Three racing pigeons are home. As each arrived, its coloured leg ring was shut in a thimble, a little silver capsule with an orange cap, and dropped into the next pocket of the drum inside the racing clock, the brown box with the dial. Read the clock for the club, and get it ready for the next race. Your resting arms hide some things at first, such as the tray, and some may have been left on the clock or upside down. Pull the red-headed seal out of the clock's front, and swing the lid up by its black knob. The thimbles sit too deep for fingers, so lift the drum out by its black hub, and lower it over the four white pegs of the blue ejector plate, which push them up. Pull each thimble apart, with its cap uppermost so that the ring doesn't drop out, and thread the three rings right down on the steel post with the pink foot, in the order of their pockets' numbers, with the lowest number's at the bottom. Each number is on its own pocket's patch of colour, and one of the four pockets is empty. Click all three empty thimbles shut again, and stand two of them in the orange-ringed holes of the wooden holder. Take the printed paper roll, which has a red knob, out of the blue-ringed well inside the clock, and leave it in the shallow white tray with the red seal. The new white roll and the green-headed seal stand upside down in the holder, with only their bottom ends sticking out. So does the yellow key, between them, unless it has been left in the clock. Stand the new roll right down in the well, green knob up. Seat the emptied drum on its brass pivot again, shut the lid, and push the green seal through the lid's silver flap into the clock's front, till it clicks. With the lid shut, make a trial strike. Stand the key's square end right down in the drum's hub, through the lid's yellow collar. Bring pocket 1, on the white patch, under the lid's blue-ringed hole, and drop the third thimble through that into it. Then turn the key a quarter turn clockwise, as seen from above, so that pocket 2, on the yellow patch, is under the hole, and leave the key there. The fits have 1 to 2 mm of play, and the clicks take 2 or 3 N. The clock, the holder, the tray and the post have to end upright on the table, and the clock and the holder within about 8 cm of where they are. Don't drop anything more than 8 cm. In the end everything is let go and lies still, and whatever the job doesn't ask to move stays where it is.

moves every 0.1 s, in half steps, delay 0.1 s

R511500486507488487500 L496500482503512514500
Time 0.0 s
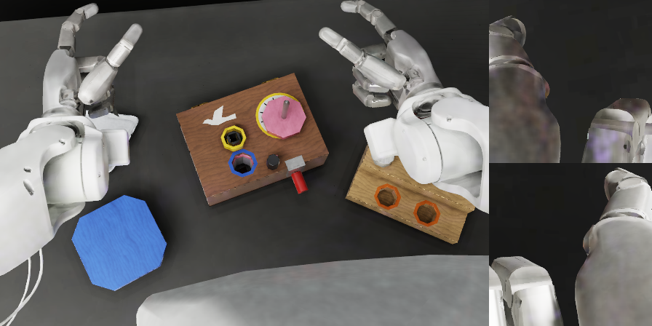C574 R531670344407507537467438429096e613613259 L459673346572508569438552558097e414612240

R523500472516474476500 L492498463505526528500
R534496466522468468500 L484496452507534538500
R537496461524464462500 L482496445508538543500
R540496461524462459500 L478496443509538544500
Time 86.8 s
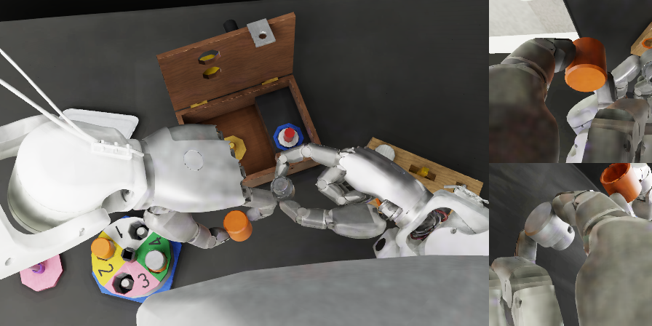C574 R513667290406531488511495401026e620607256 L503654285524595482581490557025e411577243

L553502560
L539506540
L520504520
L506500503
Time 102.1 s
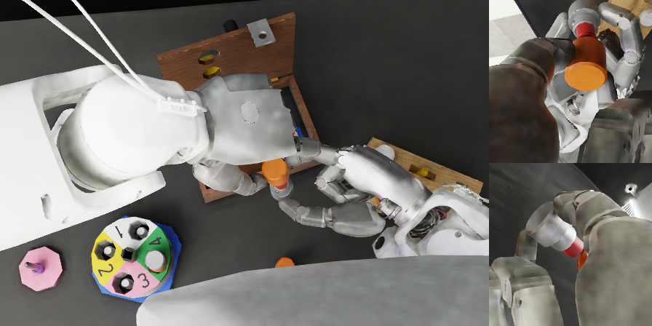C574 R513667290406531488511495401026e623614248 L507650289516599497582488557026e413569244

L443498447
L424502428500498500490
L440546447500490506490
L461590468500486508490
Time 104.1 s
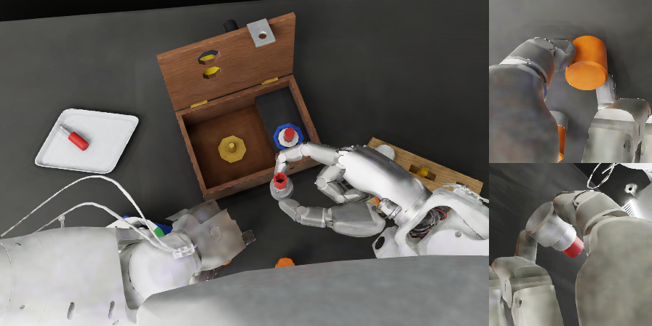C574 R513667290406531488511495401026e623614248 L493719276495600499562504578029e426606253

L499502499499500501512
hold
hold
hold
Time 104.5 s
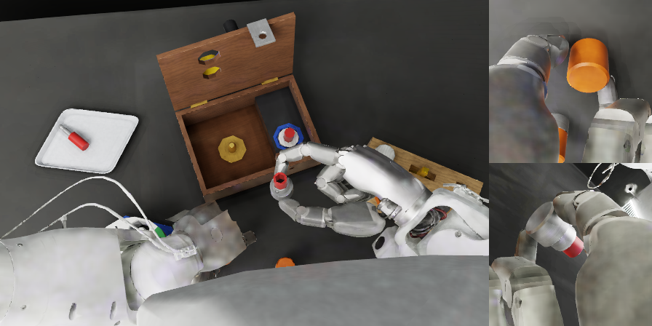C574 R513667290406531488511495401026e623614248 L493720276495600498562505578035e425606253

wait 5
L500484500
L500470500
L499460501
L499454501
L499450504500502497500
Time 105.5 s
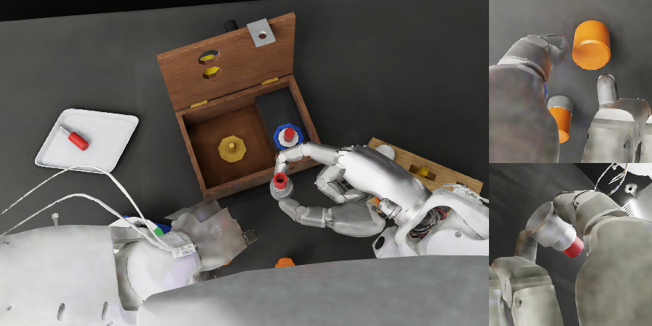C574 R513667290406531488511495401026e623614248 L493710275496600498563504578035e421599252

L499448504499506496500
L499416501496510493500
L499384501494514489500
L497374506494516489500
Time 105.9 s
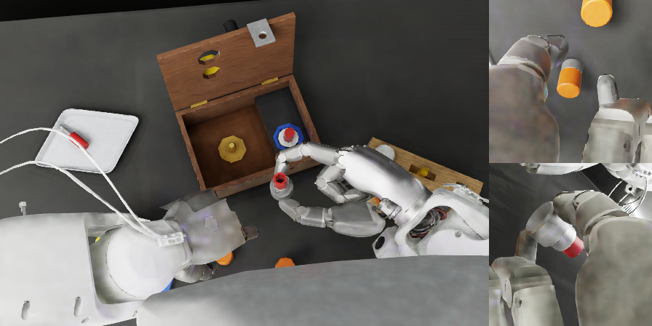C574 R513667290406531488511495401026e623614248 L494690275502600494570503572035e414587247

L497374506494516489500
L497374506496516487495
L496376504496516487495
L511384517494516489500
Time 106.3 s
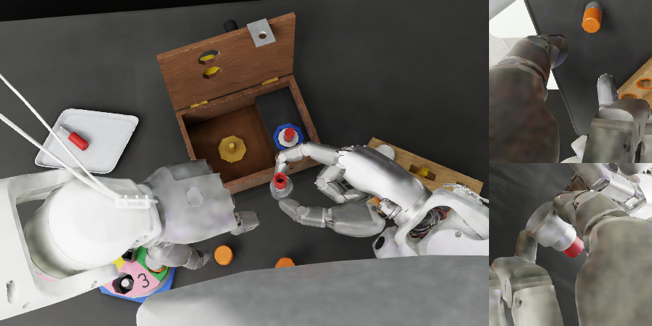C574 R513667290406531488511495401026e623614248 L494663276511599488579499562033e409575241

L528390531494514489500
L557440553497508494500
L578486572
L569504556
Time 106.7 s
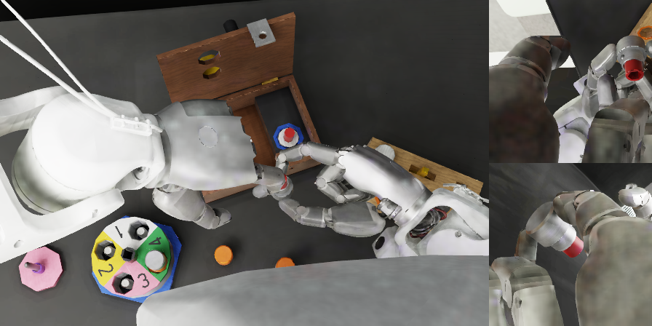C574 R513667290406531488511495401026e623614248 L506651289514598486581497558033e414571245

L550508540
L525506517
L507502501
hold
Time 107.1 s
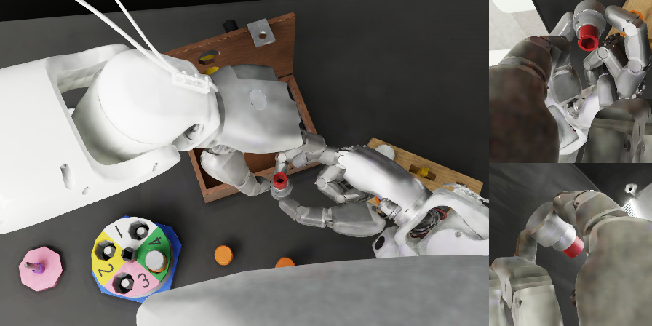C574 R513667290406531488511495401026e623614248 L511652292514598486581497558033e421572252

hold
L501516496
L504532493501502499500
L506534494
L506532494
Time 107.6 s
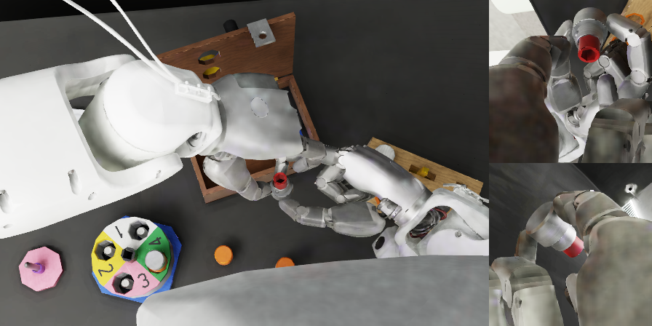C574 R513667290406531488511495401026e623614248 L512658291515598486582496557033e421574253

L503520497
L501506499
L500500500501500501468
L500500500501500501468
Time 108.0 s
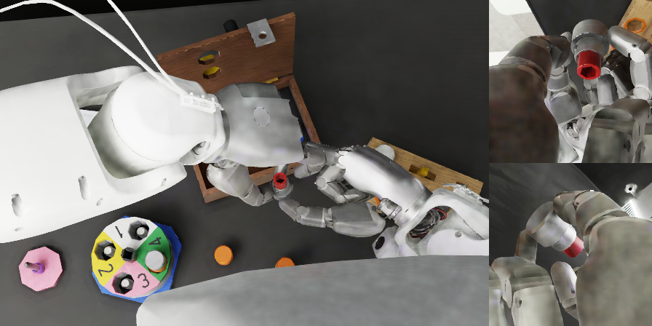C574 R513667290406531488511494401026e623614248 L512659291515598486582496558012e422575254

L500500500500500500490
L500502500500500500490
L500502500500500500490
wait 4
L496482504
L491466506
L465488498503496503490
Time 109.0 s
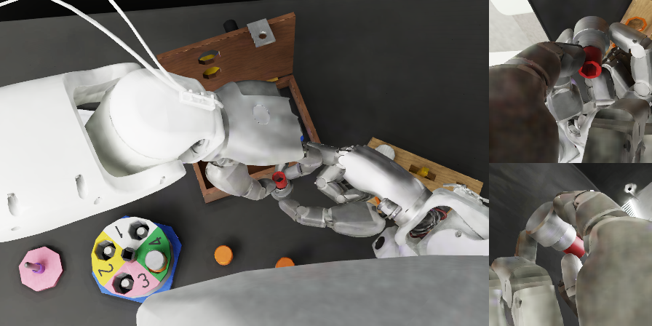C574 R513667290406531488511495401026e623614248 L511656291515598486582496557012e420574251

L438516488503494503490
L410536482504490504490
L390548476506488506490
L386550475504488504490
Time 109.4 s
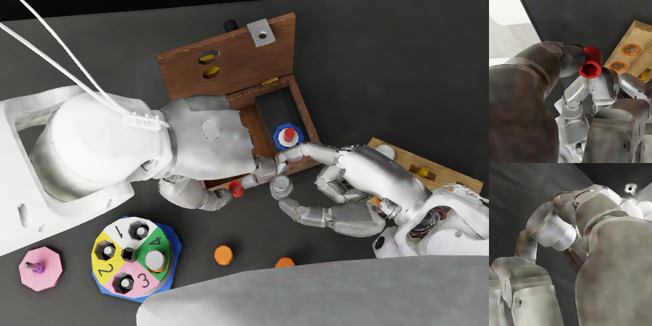C574 R513667290406531488511495401026e623614248 L490665286511599490577497563012e409575240

L387552476504488504490
L386552475504488504490
L387552473503488506490
L387552473503488506490
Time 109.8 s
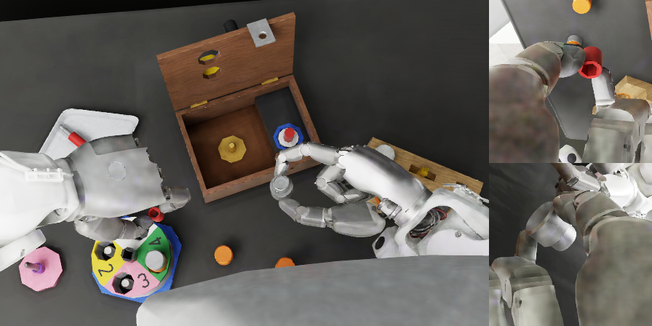C574 R513667290406531488511495401026e623614248 L468675281508599493573499569012e400579227

L387552473504488504490
L387552473506486506490
L387554473506488506490
L389554472504488504490
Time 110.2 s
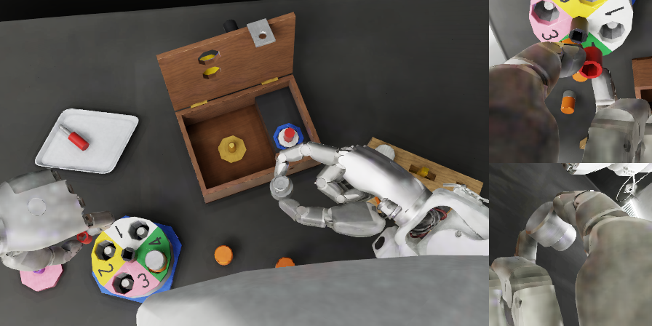C574 R513667290406531488511495401026e623614248 L440688275504600498565499576012e395583214

L387552471503488506490
L413544476501492504491
L439536484503494503491
L469534491
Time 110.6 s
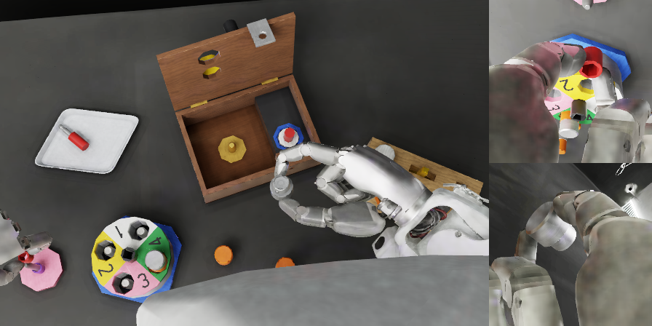C574 R513667290406531488511495401026e623614248 L424696271502600500560499580012e394586211

L490536496
L500520500
L503504500e503496514
hold
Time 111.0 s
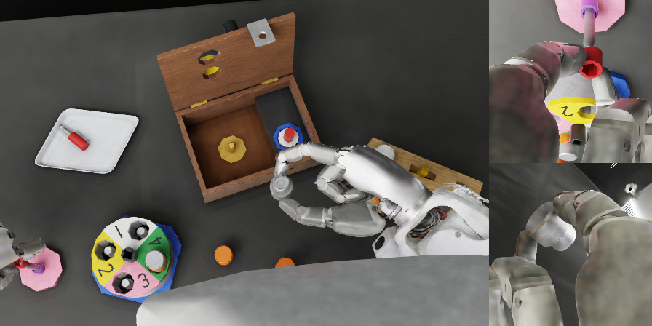C574 R513667290406531488511495401026e623614248 L422701270501600500560499580012e395587214

hold
hold
hold
L500504497497500500491
L500508494
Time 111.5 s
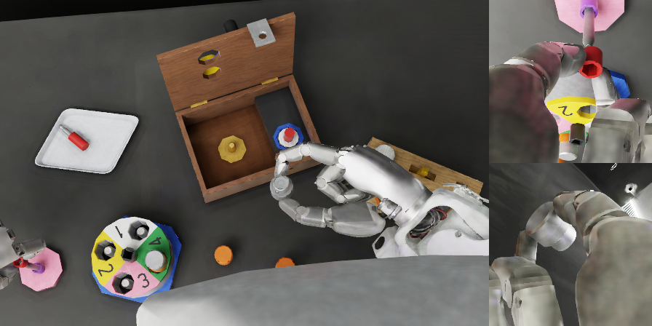C574 R513667290406531488511495401026e623614248 L422701270502600500560499580012e395586215

L501506496
hold
L500504500
L500506500
